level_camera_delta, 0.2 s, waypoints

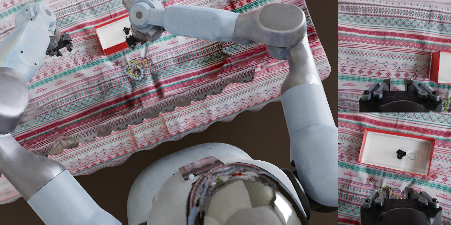R -111 1215 422, -17 98 5, 84 12 54, 33. L -346 1182 388, -2 100 5, 90 -1 44, 29. Camera 1307, 0 99 15, 100 0 0

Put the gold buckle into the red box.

R513501487503476496501 L500500500500500500501
